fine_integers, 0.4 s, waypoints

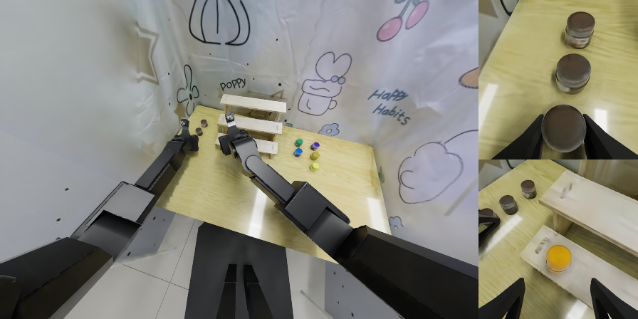R 560 66 124, 70 31 -65, 40 -92 0, 60. L 629 259 23, 77 -6 -63, -8 -100 -1, 34. Base. Camera 218 26 573, 48 0 -88, 3 -100 1
55974,6597,12395,-26436,-5558,-12265,5966,62945,25920,2280,28108,-1243,13294,3405,0,0,0

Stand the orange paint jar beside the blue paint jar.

58189,8200,9733,-26212,-5678,-12472,6042,62945,25921,2280,28108,-1245,13295,6004,-1,6,-3
